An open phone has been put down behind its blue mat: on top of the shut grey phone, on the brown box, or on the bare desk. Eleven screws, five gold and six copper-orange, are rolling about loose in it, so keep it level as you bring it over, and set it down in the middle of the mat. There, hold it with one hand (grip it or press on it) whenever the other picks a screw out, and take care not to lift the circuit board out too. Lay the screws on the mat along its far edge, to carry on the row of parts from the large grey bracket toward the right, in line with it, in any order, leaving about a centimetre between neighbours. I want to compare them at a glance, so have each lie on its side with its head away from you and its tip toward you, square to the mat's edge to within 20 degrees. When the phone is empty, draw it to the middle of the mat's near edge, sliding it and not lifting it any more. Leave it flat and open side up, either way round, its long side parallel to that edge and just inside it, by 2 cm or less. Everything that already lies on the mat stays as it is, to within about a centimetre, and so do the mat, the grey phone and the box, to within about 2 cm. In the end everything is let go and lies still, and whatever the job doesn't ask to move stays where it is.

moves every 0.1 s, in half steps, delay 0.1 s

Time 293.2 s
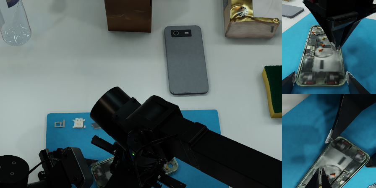C562 R500709318490600502413491549004 L488713318583541538542500409073

R502492500
R500494502
R500494502
R500494502
R500494502
R500494502
R500496502
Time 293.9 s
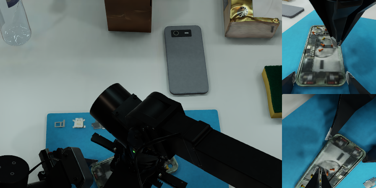C562 R501708318491600502413491549004 L488713318583541538542500409073

hold
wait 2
R518498524500502500497
R535498548500506500497
R535500548
